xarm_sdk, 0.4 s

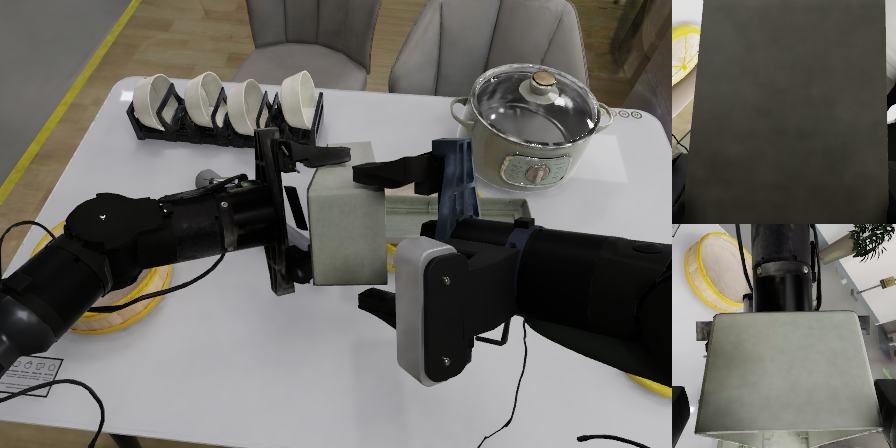R 230 -21 415, 43 77 -47, 63 12 77, 89. L 318 13 348, 43 -87 -23, 62 10 78, 78. Camera 13 -6 734, 59 4 -81, 7 -100 0
right.set_servo_cartesian([230.2, -21.2, 415.3, 121.6, -25.3, 135.9])
right.set_gripper_position(845)
left.set_servo_cartesian([318.3, 13.2, 348.2, 106.1, 35.6, 36.0])
left.set_gripper_position(740)

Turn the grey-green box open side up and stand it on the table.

right.set_servo_cartesian([231.1, -15.1, 419.8, 119.5, -25.8, 136.5])
left.set_servo_cartesian([318.3, 13.2, 347.9, 106.1, 35.6, 35.9])
left.set_gripper_position(356)
